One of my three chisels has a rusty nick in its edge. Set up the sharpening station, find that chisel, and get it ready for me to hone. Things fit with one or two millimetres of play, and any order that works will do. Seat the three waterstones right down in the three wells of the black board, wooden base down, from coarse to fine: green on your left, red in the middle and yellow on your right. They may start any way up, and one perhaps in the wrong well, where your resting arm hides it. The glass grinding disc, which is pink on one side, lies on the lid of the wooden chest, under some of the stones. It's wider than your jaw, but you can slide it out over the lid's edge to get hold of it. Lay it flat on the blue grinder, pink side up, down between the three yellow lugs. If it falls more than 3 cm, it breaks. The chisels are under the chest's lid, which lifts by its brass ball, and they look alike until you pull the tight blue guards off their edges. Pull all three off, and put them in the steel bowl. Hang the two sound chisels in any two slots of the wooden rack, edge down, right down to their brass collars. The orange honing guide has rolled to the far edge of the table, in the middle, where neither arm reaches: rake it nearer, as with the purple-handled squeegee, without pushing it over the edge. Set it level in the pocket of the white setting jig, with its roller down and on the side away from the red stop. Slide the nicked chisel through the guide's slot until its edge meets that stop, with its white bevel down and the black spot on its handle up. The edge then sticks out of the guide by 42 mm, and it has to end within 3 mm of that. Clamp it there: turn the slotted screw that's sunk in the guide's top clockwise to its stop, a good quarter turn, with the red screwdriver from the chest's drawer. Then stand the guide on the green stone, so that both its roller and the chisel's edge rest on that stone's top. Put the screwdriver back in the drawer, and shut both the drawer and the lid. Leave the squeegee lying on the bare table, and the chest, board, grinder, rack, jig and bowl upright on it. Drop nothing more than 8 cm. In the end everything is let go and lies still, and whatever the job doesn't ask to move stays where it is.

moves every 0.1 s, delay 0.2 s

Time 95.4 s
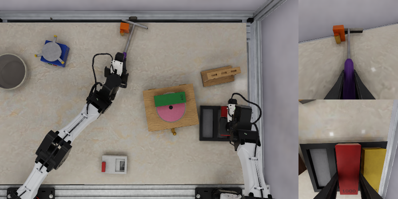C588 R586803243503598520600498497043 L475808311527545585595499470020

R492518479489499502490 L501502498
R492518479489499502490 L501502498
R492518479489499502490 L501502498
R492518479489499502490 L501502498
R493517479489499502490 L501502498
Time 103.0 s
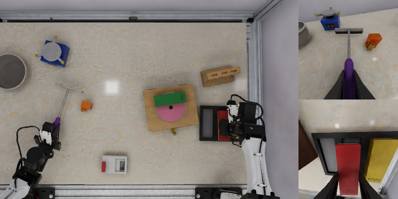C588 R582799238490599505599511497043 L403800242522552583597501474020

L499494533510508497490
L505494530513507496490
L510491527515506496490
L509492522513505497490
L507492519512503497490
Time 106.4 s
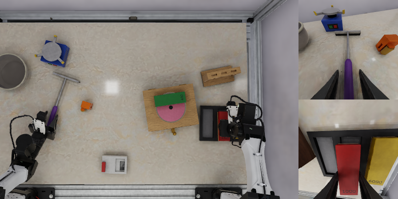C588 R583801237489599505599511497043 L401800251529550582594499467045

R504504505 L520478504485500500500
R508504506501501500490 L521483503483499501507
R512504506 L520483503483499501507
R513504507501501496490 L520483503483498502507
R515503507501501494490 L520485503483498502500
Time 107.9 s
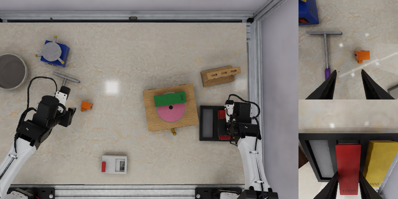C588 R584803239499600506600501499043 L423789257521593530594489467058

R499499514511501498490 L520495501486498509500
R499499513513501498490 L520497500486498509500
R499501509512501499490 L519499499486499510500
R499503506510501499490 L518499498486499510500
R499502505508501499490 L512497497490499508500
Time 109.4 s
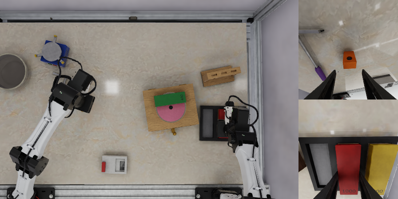C588 R584805240501598518600499499043 L437792261501600491595496470058

R498511488495501500490 L505492501504500501500
R498511488495501500490 L505493502505500501500
R498511488495501500490 L506493503505500500500
R498511487494501500490 L506493504505500500500
R498511487494501500490 L505493504504499499500
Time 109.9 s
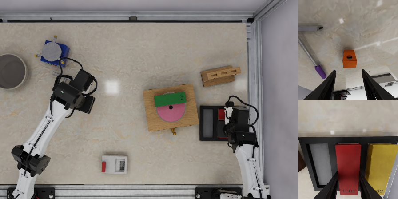C588 R584805240501598518600499499043 L436792259499599489595498469058

R498511487494501500490 L503493505504499499500
R498511488494501500490 L502493506504499498500
R498511488494501500490 L501494504503500498500
R498511488494501500490 L501494503
R498510488494501500490 L501494502
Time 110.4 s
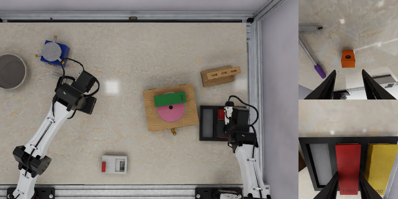C588 R584805240501598519600499499043 L437792259498600491595499470058

R498510488495501500490 L500494500
R498510488495500500490 L499496499
R498510488494500500490
R498510489495500500490 L499501499
R498510488495500500490 L498504498
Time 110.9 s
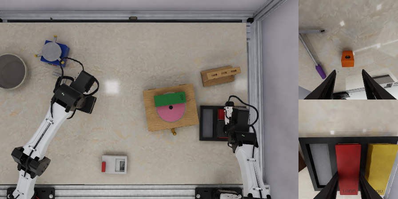C588 R584805240501598519600499498043 L438790260500600494595498470058

R498510488494500500490 L498504498
R498510488495500500490 L499504499
R498510488495500500490
R498510488494500500490
R498509489495500500490
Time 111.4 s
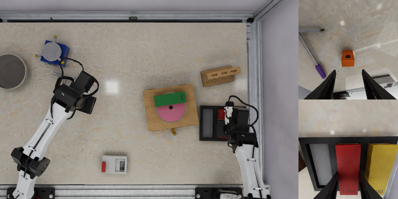C588 R584805240501598519600499498043 L437791260499600493595499470058

R499506492496500500515 L500507500499500501500
R500503496498500500515 L500513500498500502500
R499488497498500500514 L500518500497500502500
R499471502500499500500 L499522500497499502500
R499457507 L499525500496499502500
R493452514505492502500 L499530499496499502500
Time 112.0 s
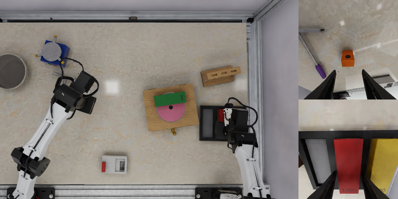C588 R583805237501599513600500498057 L437791260499600493595498470058

R486454514504485504500 L499531498496500502500
R479463513502478506500 L499533498496500503500
R473469512501473508500 L499531499497500502500
R469474512501471509500 L500527500
R467478512500470510500 L499526499
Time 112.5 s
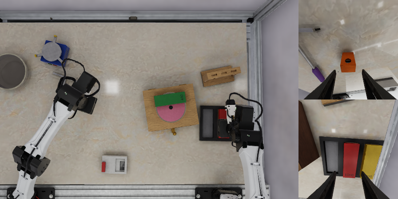C588 R581791242497598517599501512057 L437796260499600492595499470058

R467480513501469510500 L500522499
R467479514502469511500 L500520499
R466480514503469512500 L499519498
R466480514504469512500 L499517497
R465482513504469512500 L499514498
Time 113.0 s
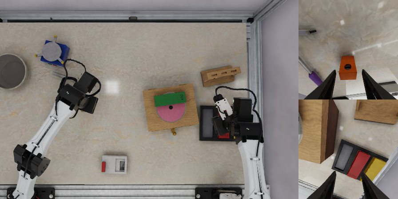C588 R571784247482597514590510543057 L437800260498600491595499470058

R465482513505469513500 L499513498
R464483514506470513500 L498512497
R464483514507470514500 L498512497498499502500
R464483513508470514500 L498512497
R464483513508470515500 L498510498
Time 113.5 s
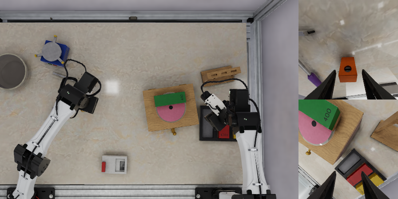C588 R562781252468594509569517570057 L437801260498600491595499470058

R464483513509470515500 L499507500
R463483513509471516500 L500505500
R463484513510471516500 L500504499
R463484512510471517500
R463486512510472517500
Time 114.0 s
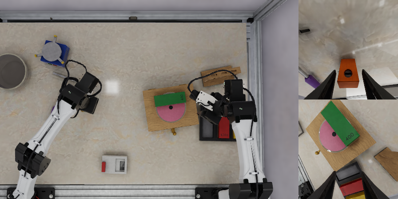C588 R552778257454589504541517589057 L437804259497599490595499470058

R463487511511472518500
R464488510511474517500
R467488508510477517500
R470488507509480515500
R477488504507486513500
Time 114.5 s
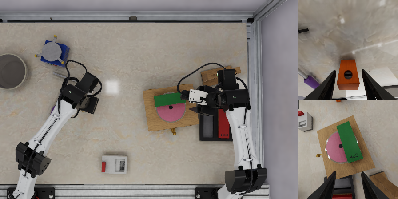C588 R542777262442581497511511599057 L437804259497599490596500471058

R480489503506488511500
R481489502505490511500
R481489504505490510500
R480490504504490511500
R480490503504490510500
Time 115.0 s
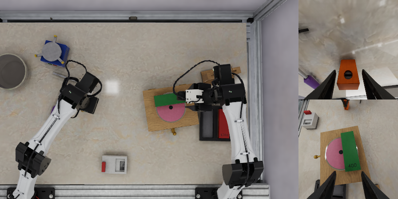C588 R538776264437577494497505600057 L437804259497599490596500471058

R481490502504490510500
R484490500503492509500
R487489499502494508500
R489489499501496507500
R490490499501498506500
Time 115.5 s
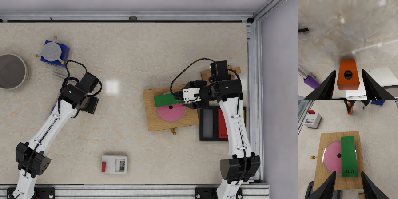C588 R535777265434574491489501599057 L437804259497599489596500471058

R490490499501498506500
R490491499500498506500
R491492499501498505500
R494494500500499504500
R497497499
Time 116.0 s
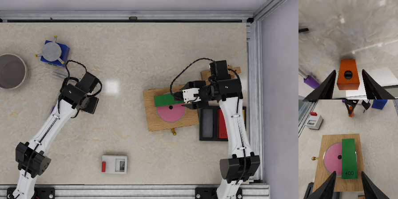C588 R534775265431572491487500599057 L437804259497599489596500471058

hold
hold
hold
hold
hold
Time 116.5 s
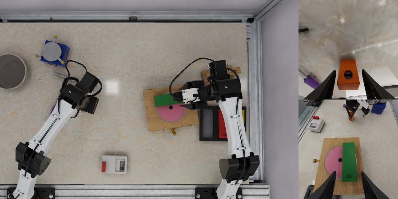C588 R532774265429570490486500599057 L437804259497599489596500471058

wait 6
L500499500500500500460
L500499500500500500460
L500499500500500500460
L500499500500500499464
L501499500500500499464
L501499500500500499464
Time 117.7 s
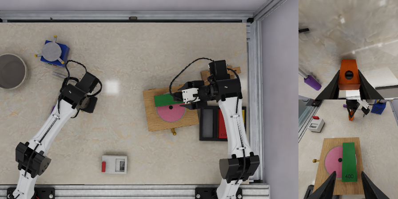C588 R532774265429570490486500599057 L437804259497599490596500471036

R496506500 L502484499500502497490
R491510500501499499500 L502469498500504495490
R491511500 L502468499500504495490
R487515499 L504466498500508489490
R485517500500499499500 L505469497500512483490
R485518500 L505472494499515479490
R485516501 L505476495500517476490
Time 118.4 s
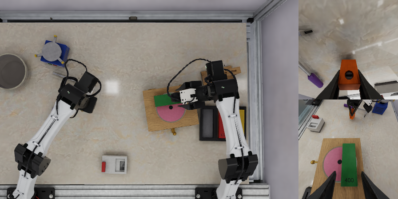C588 R530777264430570489484500599057 L438799259501599490594495465036

R486517501 L509480498501519474490
R487517501 L513484499503520472490
R489515502 L515485500505520471490
R491513501 L516485500506520471490
R492511501 L517483501508520470490
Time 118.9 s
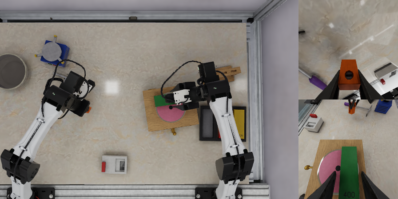C588 R525781264430570488483500599057 L436795256521596484582474450036

R493511501 L518482503510520469490
R495508501 L518483502511520469490
R496507501 L518483502511519469490
R497506500 L518482503513519469490
R498506500 L518482502514519468490
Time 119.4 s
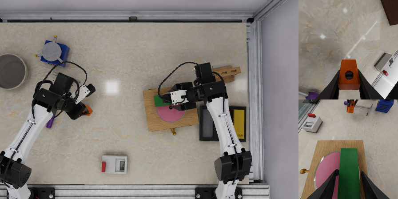C588 R523783264430570488484500599057 L437795254542589483562458433036

R498506499 L518482502515518468490
R498506499 L518481503516518468490
R498505499 L518480504518517468490
R499502500 L518480504519516468490
L517480503519516467490
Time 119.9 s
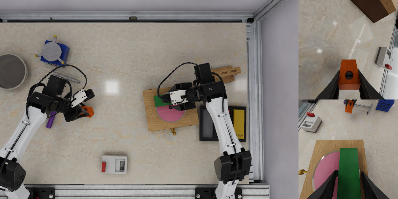C588 R523784264430571488484501599057 L439796253560578482536454419036

R500498501 L517479504520516467490
R500498500 L517479504521515467490
R500498500 L516480503521515467490
R500498500 L515481502522514467490
R500498500 L515480504523514466490
